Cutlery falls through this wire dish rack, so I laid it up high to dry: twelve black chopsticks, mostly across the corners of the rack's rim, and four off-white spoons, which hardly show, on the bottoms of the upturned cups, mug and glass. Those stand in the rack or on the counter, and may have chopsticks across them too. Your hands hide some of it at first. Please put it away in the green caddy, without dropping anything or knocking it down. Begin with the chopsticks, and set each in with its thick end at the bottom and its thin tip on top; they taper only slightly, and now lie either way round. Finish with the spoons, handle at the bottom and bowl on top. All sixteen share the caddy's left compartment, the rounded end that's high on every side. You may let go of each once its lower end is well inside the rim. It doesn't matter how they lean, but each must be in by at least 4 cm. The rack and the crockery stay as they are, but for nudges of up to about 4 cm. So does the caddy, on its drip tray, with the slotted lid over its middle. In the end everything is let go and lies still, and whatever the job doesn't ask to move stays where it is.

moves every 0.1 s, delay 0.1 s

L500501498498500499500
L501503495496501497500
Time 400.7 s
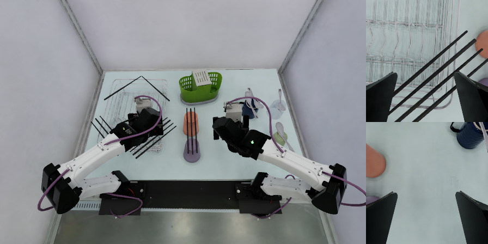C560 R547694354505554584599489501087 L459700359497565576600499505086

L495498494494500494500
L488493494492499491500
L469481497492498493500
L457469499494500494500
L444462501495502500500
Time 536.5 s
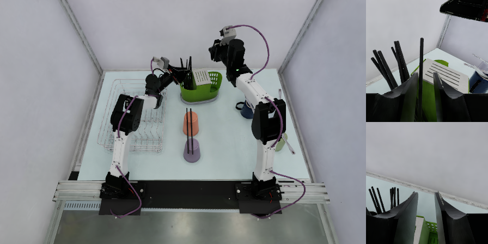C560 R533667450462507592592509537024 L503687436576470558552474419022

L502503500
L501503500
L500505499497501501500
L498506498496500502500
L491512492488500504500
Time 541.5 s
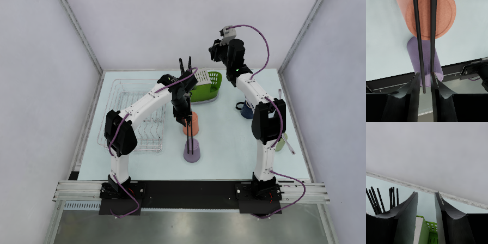C560 R533667450462507592592509537024 L502700361524597506597476501014

L500534501492500507500
L500530500493500506500
L500525500494500505500
L500519500496500504500
L499516500497500503500
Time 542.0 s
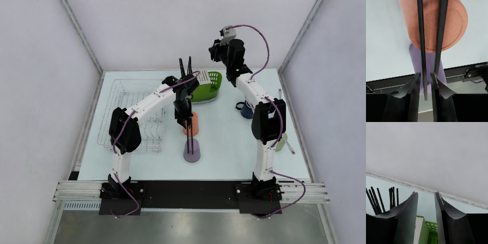C560 R533667450462507592592509537024 L502706362519598501598481502014

L499515500497500503500
L499514500497500503500
L499514500497500503500
L499514500497500503500
L499513500497500503500
L499510499
L499504499
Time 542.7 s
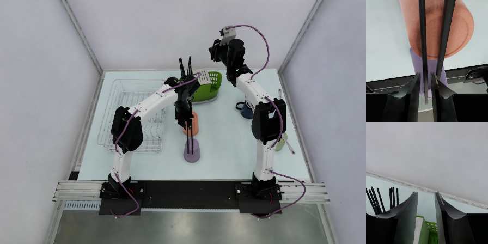C560 R533667450462507592592509537024 L502709362517599499598483502014

hold
hold
hold
L499500499500500500486
L499500499500500500486
L500500499500500500493
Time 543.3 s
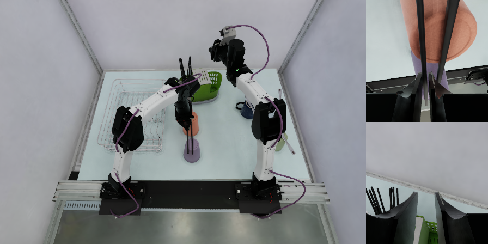C560 R533667450462507592592509537024 L502710362517599499599484503007

L499500499500500500495
L500500499500500500495
L499500499500500500495
R501507497496501501500 L499497499
R501513493491502502500 L500495499501500499495
R498520478483503505500 L499480499505500496495
R496525463475505508500 L498465498508500493495
R492524440469508510500 L503451493509506486495
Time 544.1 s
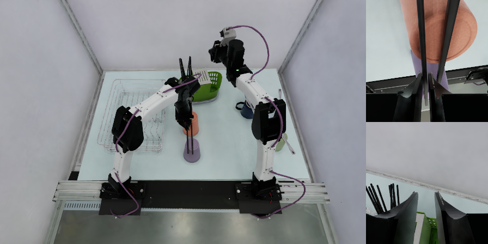C560 R533671449463513592593514535024 L502710362517599499599483502006

R486516422467509511500 L510439488510512479495
R480513409468510509500 L497453494503519470495
R480517405468512506500 L483472501495524464495
R484527406470513501500 L460483515496524455495
R487537408470514497500 L450483524501523447495
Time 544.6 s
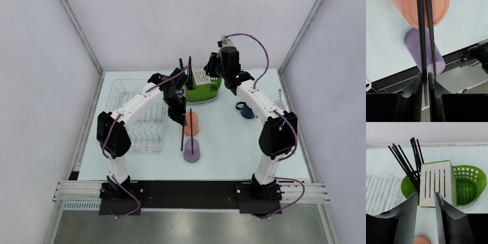C560 R525673420467539586592533520024 L497697361540592498591460492006

R488543409473514492500 L452466525516519444495
R488542410477513489500 L459446527531516444495
R488539412483511486500 L476421531547515454495
R490536414487509484500 L487405535556514464495
R493532424491507483500 L506390540563512476495
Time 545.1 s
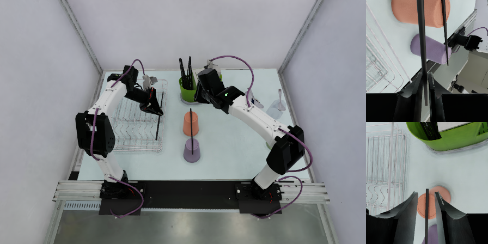C560 R514683390475561575595531507024 L474694373577564502563424482006

R495530433494504483500 L518378546568509484495
R502532454496504483500 L529379549567504487495
R507534470496504484500 L533384550564500488495
R512529487497505486500 L533407551555496487495
R514526497498506488500 L529423557549492487495
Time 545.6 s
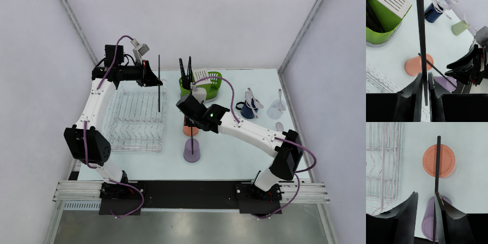C560 R505692364481570569598518508024 L476661390587536534549448430006

R514523499498505489500 L524447561543487488495
R513520498498504490500 L522468562537484489495
R512516498498503491500 L533497565529484493495
R512515498498503491500 L542517568522485497495
R512515498498503492500 L546525559516488501495
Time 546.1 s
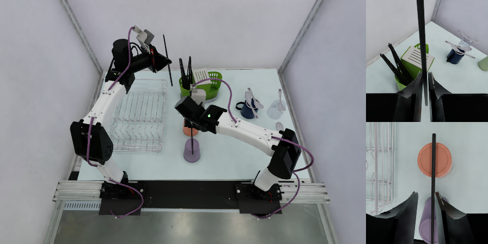C560 R506695364486571569599514505024 L486650413582507557557479421006

R512514498499503492500 L544526548512490504495
R510512498499503493500 L530513534511493504495
R507509498499502495500 L520498526511495502495
R504505498500501497500 L511485517512497500495
R501502498 L509480512511499499495
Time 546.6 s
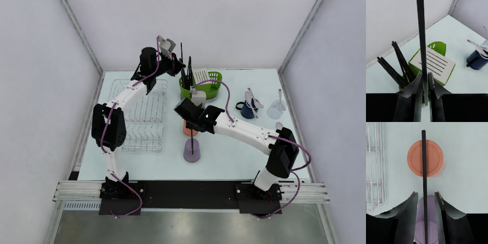C560 R509698364493573568600508502024 L499670427575513565566483427006

L508478508510500499495
R499498500 L509477506510501498495
R499497500 L509477505510502498495
R499497500 L509478505509502498495
R499497500 L509478504509502498495
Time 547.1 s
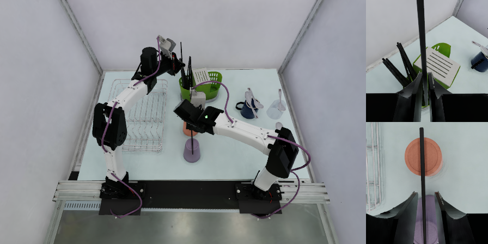C560 R509699364494573568600506502024 L498671428574513566568484428006

R499497500 L509478504509502498495
R499497500 L508480503508502498495
R499497500 L507486501506502499495
R499497500 L505493499503502500495
R499498500 L502499499
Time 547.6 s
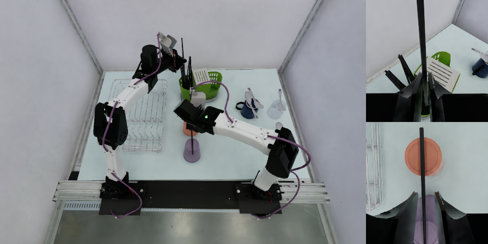C560 R509699364494573568600506502024 L500665430575506566567489426006

R499498500 L501503499
R499498500 L500504500
R499498500 L500503499
R499498500 L500502499
R499498500
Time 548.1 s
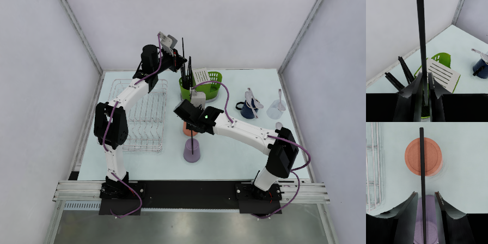C560 R509699364494573568600506502024 L501665430575506566566490426006

R499498501
R500498501 L499502499
R499498501 L499502499
R499498501
hold
hold
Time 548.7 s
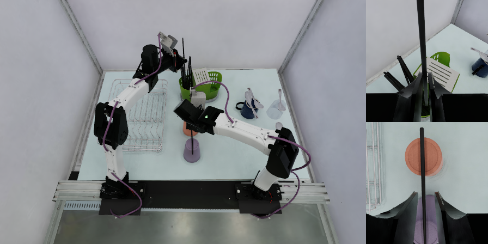C560 R509699364494572569600507502024 L501665430575507566566489426006

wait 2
R496501499499499500500 L503496501501500499495
R492504498499498499500 L507493503502500499495
R492512499498498497500 L508509507500500500495
R491521500496498495500 L509526511496500501495
R492528502495499493500 L509549513492500503495
R494532502494499492500 L509561515490500504495
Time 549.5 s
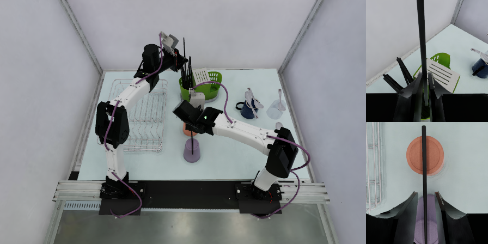C560 R508699363493573568600506503024 L502665431575507565566489425006

R495527502495499493500 L507557513490500503495
R496520501496499495500 L506549510492500503495
R496514501497499497500 L505534506495500502495
R496511501498499497500 L504523504497500501495
R496510501498499498500 L503511502499500500518
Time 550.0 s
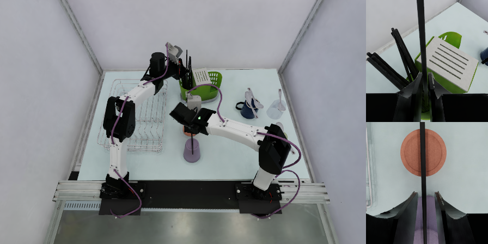C560 R508706363498576565600500503024 L504689435575520563566482427006

R497510501498499498500 L503505501500500500518
R497510501498499498500 L503502501500500500516
R497510500498499497500 L503501501
R498509500498499497500 L502501501
R498506500 L502502500
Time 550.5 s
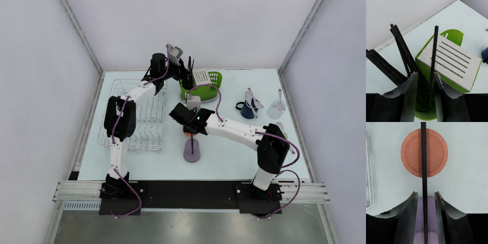C560 R507708364499576565600499503024 L504690436575521563566482427022

L502503500
R498496500 L502502500
R498496499 L502502500
R500498499
R501500498
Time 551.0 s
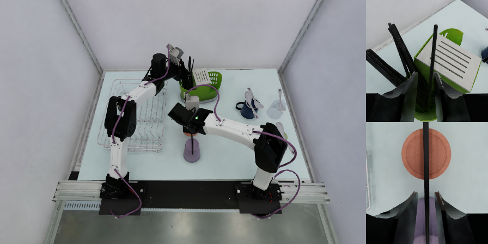C560 R507709364499576565600498503024 L505691436575521563566482427022

R501501498 L499498501
R501501498 L499498501
R501501498 L499498501
R501501498 L499498501
R502501499 L499498501
R502500499
R502500499
R502500499
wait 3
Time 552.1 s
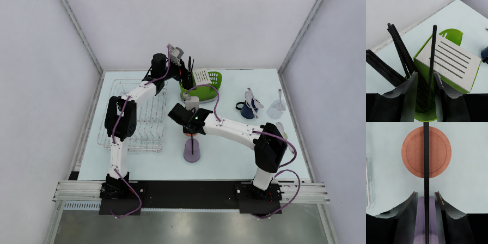C560 R507709364499577564600498504024 L505691436575521563566482427022

R501500500500501501477
R500500500500501501477
R500500500500501501486
hold
hold
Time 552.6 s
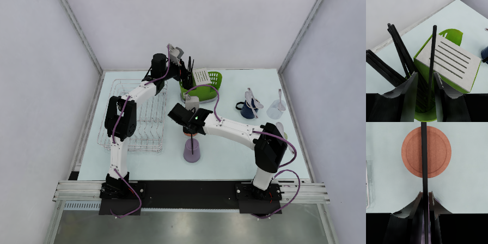C560 R507709364499577564600498504006 L505691436575521563566482427022

hold
R500497500 L499497499502500500500
R501495500501500502496 L497495498503500501500
R500481499503496504496 L490484496511501505500
R499467498505492506496 L484473493518502509500
R517462504506486502496 L486459496529505515500
R535464511507481497496 L489443500539507518500
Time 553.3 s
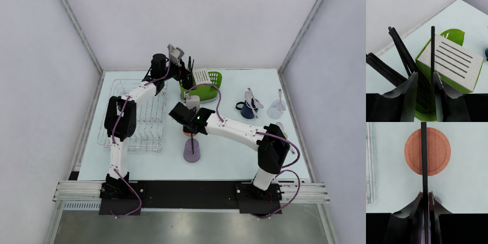C560 R507706363497576564600500506006 L505690436575520563566487426022

R559484518505475488496 L482425486542508520500
R574502526504472481496 L475414469542508521500
R578515524504466476496 L466415443538508522512
R574520521505460474496 L461427424533507524512
R567520516507454477496 L466462411527509528508
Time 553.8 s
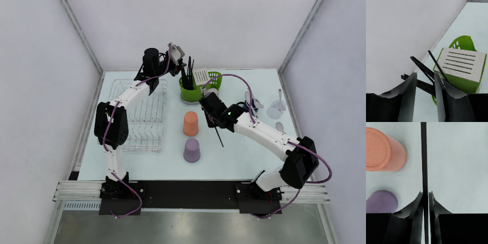C560 R534702368491577564594485531006 L498666428577508563556538426029

R563517514509450480496 L474496407521511532500
R548501524511454491496 L493536410516517538500
R533485535513459500496 L508562413512522543500
R495463549511468513496 L524569421514528545500
R464448556508475523496 L529570428516531546500
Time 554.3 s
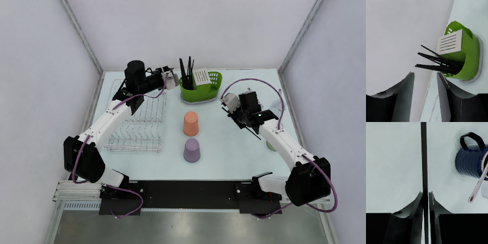C560 R561708371481579559573471562006 L491656399581514557530574439033

R436438560502484532496 L523551449519529539500
R426440552494491537496 L518533465522525533500
R422452542482501541496 L513520483518519524500
R419459535473507544496 L515512494514515518500
R419471528464513544496 L514510500508510512500
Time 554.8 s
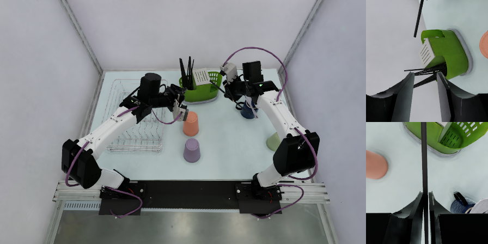C560 R543686396447564556571497571006 L502669381585540536475589461033

R423479523458517543496 L512516499502507508500
R432488514454519538496 L505518496498504506500
R438494507453519534496 L502515494497502505500
R447499498455516527496 L501512494497502504500
R452501493459513522496 L501510493497502503500
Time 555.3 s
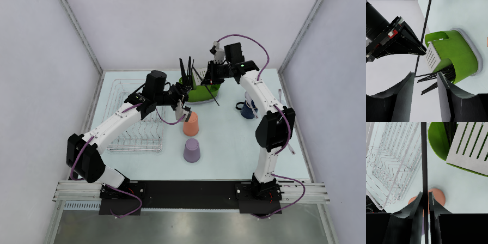C560 R518681406431559542573555541006 L506670382584543533467589469033

R461501490467508516496 L500510494497501503500
R468500489474505513496 L500511494496501503500
R477499491482502509496 L500510495496501503500
R484498494488500507496 L500508496497501502500
R489497497493499505496 L500505498
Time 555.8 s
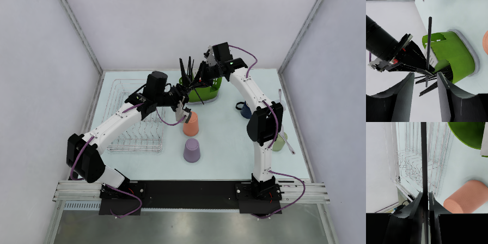C560 R506682404427561530566574511006 L506671381584544532465588468033

R492498499496498504496 L500502499
R493499499498498504496
R493499500499497504496
R493500500499497503496
R493500501500497503496
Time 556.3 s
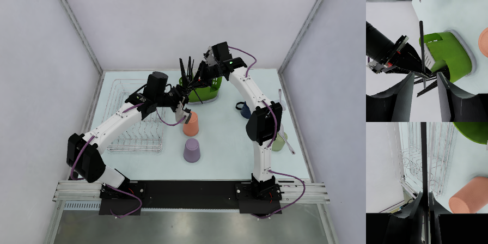C560 R505682403426561528565576506006 L506672381583546531464587466033

R495500501
R497498501
R499496501
R500497502
R500497503
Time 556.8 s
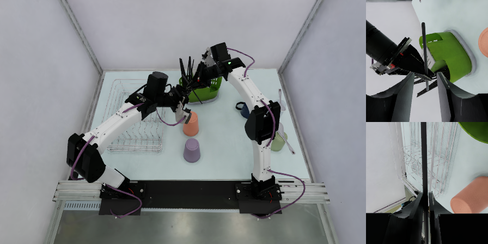C560 R504682403424560525563577507006 L506672381583546531464587466033

R500498502
hold
hold
hold
hold
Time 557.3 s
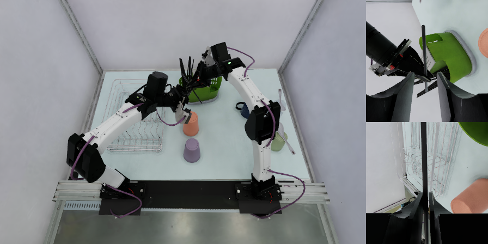C560 R503682403423559526562578508006 L506672381583546530464587466033

hold
L504501502
L508503503500501500500
L515506505499502501500
L521507505499503501500
L523504505499503501500
L521503504499503501500
L516500504
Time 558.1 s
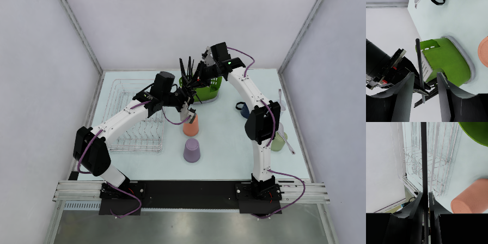C560 R503682403423559526562578508006 L512677383583549526461585465033

L512499503500502500500
L507498500
L504496500
L503495499
L503495498
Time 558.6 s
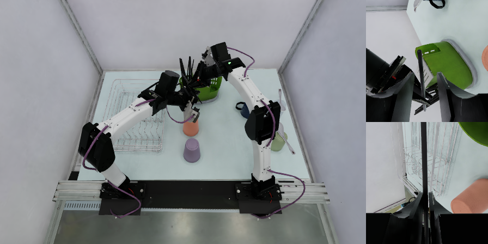C560 R503682403423559526562578508006 L515679384583550525460585465033

L502495498
L502495498
L502496498
L501497499
hold
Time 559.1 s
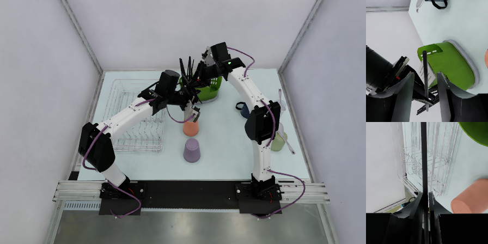C560 R503682403423559526562578508006 L516677384584549525461585466033

hold
hold
L499502499
hold
hold
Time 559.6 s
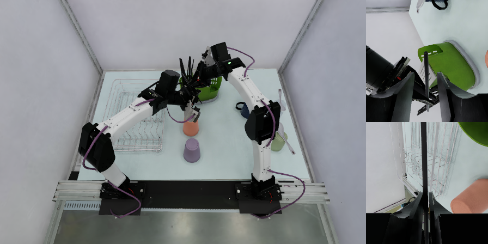C560 R503682403423559526562578508006 L516677384584549524460585466033

hold
L499501500500499500467
L500501500500499500467
L500501500500500500479
L500499500501500500495
L500500500501500500495
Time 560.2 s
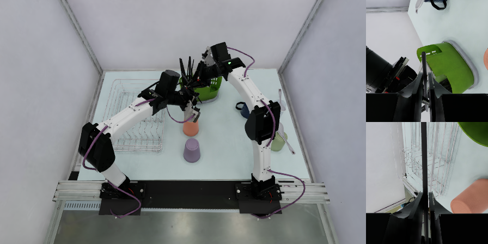C560 R503682403424559526563578508006 L516677383584549524460585465006

L500500500501500500495
R500500499500500500531
R500500499500500500531
R500500500500500500526
R500497500
R500496500
R500496500
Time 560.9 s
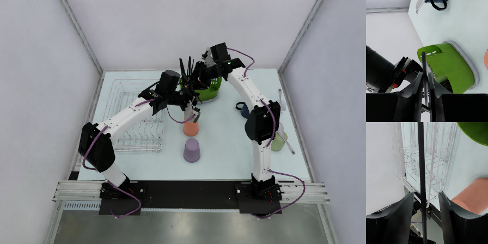C560 R504683403424559526563578507036 L516677383584549524460585466006

R500497500
R502495500
R504494499501501500500
R516485500506502499500 L499499501496497498495
R528478499512503498500 L499497502492495496495
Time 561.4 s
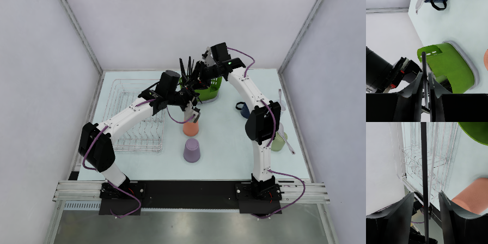C560 R504682403424559526563578508036 L516678383584549524460585466006

R553482498521504493500 L498490508483489491495
R575488502528506488500 L498482513476484486495
R591502505535507482500 L498463527469478477495
R595512507538507477500 L498448540464474470495
R594523505539507471500 L493436553460473462495
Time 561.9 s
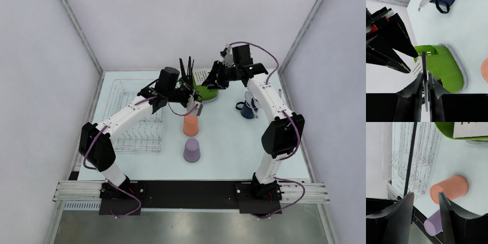C560 R527676398432558545571566522036 L516672386586544527477580445006

R593526505539507468500 L489432558457474457495
R592528502536508465500 L481433558457476454495
R592528499534509465500 L476434558458478452495
R588530495527510467500 L473448556460479453495
R585533491520510469500 L472460557462479455495
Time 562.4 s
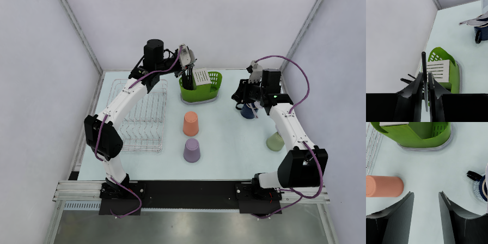C560 R558686391456555571590529533036 L510651407588519544529551419006

R573534491511510475500 L480484554466482463495
R563537491505510481500 L486501553470484470495
R542538496499507488500 L492514543477487480495
R528538500495504493500 L495520534483490487495
R515529505495502497500 L495512523490493492495
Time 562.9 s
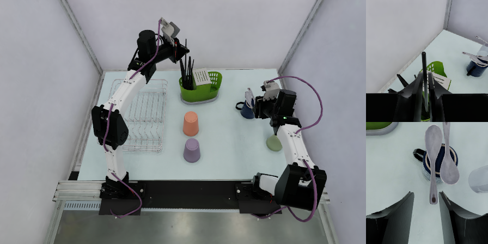C560 R585699383482554582597499522036 L504647425581505558558500419006

R510525507495501499500 L494503517496495495495
R507521506495501500500 L493495514499496496495
R506517504496501500500 L493492512501496497495
R505514504497501500500 L493492512501496497495
R505513504497502500500 L493493512501496498495
